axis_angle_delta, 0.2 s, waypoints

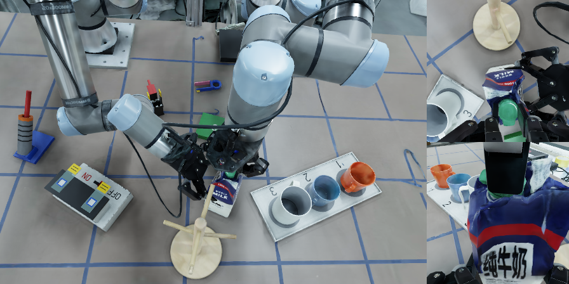R 616 77 96, 34 74 -58, 91 -41 0, 76. L 618 93 207, 1 0 -100, -56 -83 -1, 27. Camera 881 -1 772, -51 8 -86, 2 100 8

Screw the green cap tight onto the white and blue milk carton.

right position: 0.0 0.0 0.0; gripper: 3.6
left position: 0.0 0.0 -0.1; rotation: -0.02 0.05 -1.00 7.7; gripper: 0.0
